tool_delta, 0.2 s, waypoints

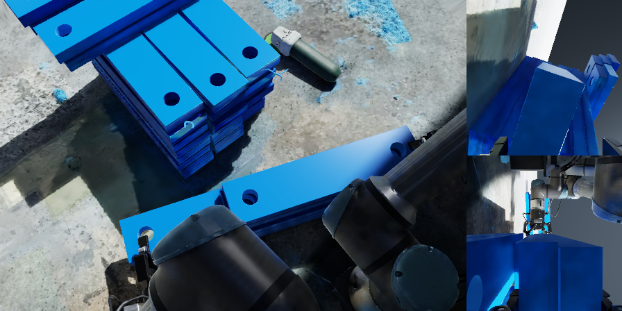R 455 918 432, -95 -3 -32, 3 -100 1, 69. L -200 951 210, -22 1 98, -29 -96 -6, 88. Camera 1100, 0 91 42, 100 0 0

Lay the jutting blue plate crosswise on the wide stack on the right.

R500501513500500500459 L511503499500500500500
